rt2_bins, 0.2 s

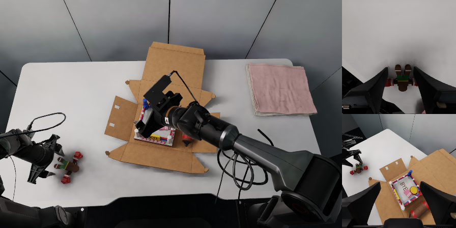R 307 37 205, 45 49 -74, 74 -67 0, 99. L 195 377 25, -4 -12 -99, 95 -32 0, 63. Camera 6 3 859, 41 -5 -91, -4 -100 3

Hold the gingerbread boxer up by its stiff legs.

0 128 128 128 128 128 128 1 128 128 124 128 128 128 92
